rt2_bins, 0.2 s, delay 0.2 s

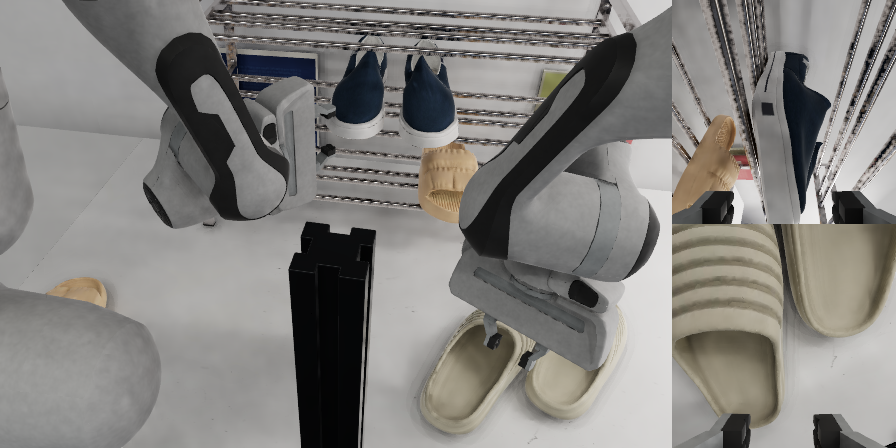R 273 -138 110, -29 16 -94, -56 -83 3, 35. L 538 140 242, 76 -65 0, 0 0 100, 56. Camera -225 4 704, 76 12 -64, 16 -99 0

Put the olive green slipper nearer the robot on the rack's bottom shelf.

0 128 128 128 128 128 128 139 127 128 128 129 128 128 68
